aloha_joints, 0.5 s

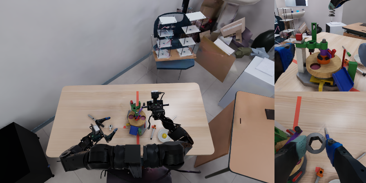R joints 30 30 -34 112 21 -36 -78, 369 -115 262, 71 3 -70, 6 -100 2, 27. L joints -4 -59 51 72 -24 -27 -71, 243 152 222, 54 -82 19, -84 -54 1, 83. Camera -131 -18 1224, 52 1 -86, -2 -100 -2
[-0.065, -1.027, 0.897, 1.260, -0.421, -0.466, -1.240, 0.89, 0.520, 0.524, -0.586, 1.958, 0.366, -0.636, -1.355, 0.29]

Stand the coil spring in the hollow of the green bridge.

[-0.065, -1.027, 0.897, 1.260, -0.421, -0.466, -1.240, 0.90, 0.571, 0.255, -0.669, 1.854, 0.175, -0.592, -1.409, 0.15]
